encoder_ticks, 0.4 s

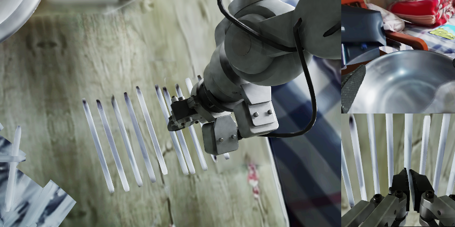R joints 42 76 -134 98 -20 14 -18, 377 -189 33, 0 0 -100, -21 98 0, 7. L joints 77 -76 -29 -115 -12 21 3, 541 209 246, 96 -14 -26, -15 -99 -2, 100. Camera 133 199 849, 28 -41 -87, -13 -91 39
2530,2911,527,3166,1821,2203,1847,7,2925,1184,1716,737,1916,2285,2087,100

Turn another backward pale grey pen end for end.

2483,2885,563,3137,1793,2207,1818,0,2925,1184,1716,737,1916,2285,2087,100
